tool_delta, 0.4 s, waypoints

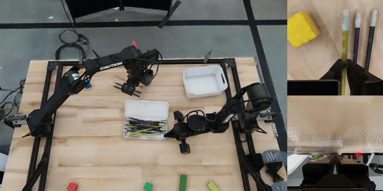R 99 1013 268, -87 49 -10, 11 0 -99, 0. L -48 997 529, -1 100 0, -42 -1 -91, 5. Camera 1035, 0 91 42, 100 1 0

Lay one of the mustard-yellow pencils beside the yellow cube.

R505500499500504500500 L500499515500499500495
